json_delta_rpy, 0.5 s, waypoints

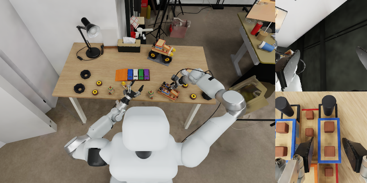R 617 -230 55, 26 45 -86, 85 -53 -2, 47. L 530 25 225, 63 -59 50, 3 66 75, 84. Camera -171 20 1177, 55 2 -84, 2 -100 -1

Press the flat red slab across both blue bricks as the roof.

{"right": {"position": {"x": 6.2, "y": -31.5, "z": 52.0}, "rotation": {"roll": 0.1, "pitch": -1.4, "yaw": -8.4}, "grip": 0.58}, "left": {"position": {"x": -0.1, "y": -0.2, "z": -0.2}}}
